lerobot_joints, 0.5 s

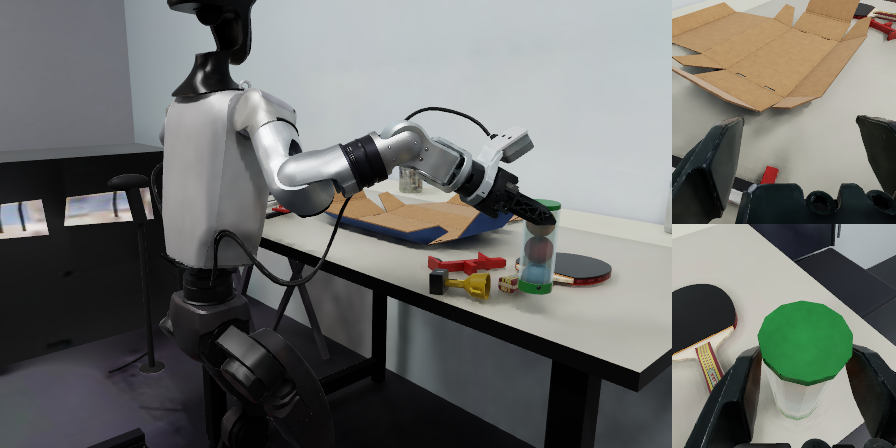R joints 16 -56 -55 0 62 52 -1, 218 -481 147, 77 -45 -46, -52 -86 -3, 48. L joints -27 73 -7 51 -53 -5 -92, 287 294 146, 51 -80 -33, -83 -55 4, 70. Camera -491 -902 317, 62 75 -23, 77 -64 0
{"right_j1.pos": 16.1, "right_j2.pos": -56.1, "right_j3.pos": -54.7, "right_j4.pos": 0.1, "right_j5.pos": 62.5, "right_j6.pos": 51.7, "right_j7.pos": -0.9, "right_grip.pos": 59, "left_j1.pos": -27.4, "left_j2.pos": 73.1, "left_j3.pos": -7.2, "left_j4.pos": 50.5, "left_j5.pos": -53.2, "left_j6.pos": -5.0, "left_j7.pos": -91.8, "left_grip.pos": 87}

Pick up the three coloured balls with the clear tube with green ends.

{"right_j1.pos": 16.5, "right_j2.pos": -55.3, "right_j3.pos": -54.3, "right_j4.pos": 0.8, "right_j5.pos": 60.7, "right_j6.pos": 50.1, "right_j7.pos": -1.5, "right_grip.pos": 4, "left_j1.pos": -27.4, "left_j2.pos": 73.1, "left_j3.pos": -7.2, "left_j4.pos": 50.5, "left_j5.pos": -53.2, "left_j6.pos": -5.0, "left_j7.pos": -91.8, "left_grip.pos": 88}
